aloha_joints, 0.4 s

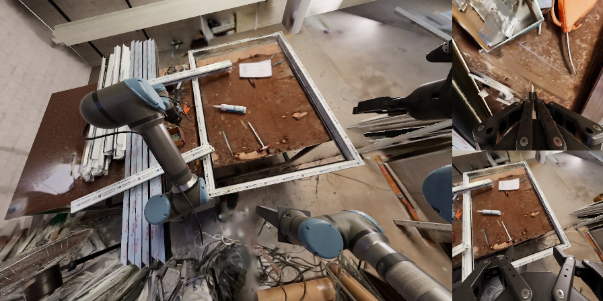R joints -72 -55 -110 -78 82 14, 379 -368 568, 48 0 -87, 2 -100 1, 87. L joints -59 -136 -89 -61 95 13, 580 530 43, -25 -8 -97, 31 -95 0, 5. Camera 84 -5 904, 35 12 -93, 14 -99 -8
[-1.023, -2.381, -1.545, -1.066, 1.650, 0.222, 0.05, -1.265, -0.960, -1.923, -1.368, 1.440, 0.245, 1.00]

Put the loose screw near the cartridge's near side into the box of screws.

[-1.006, -2.133, -1.710, -1.058, 1.665, 0.535, 0.00, -1.265, -0.960, -1.923, -1.368, 1.440, 0.245, 1.00]
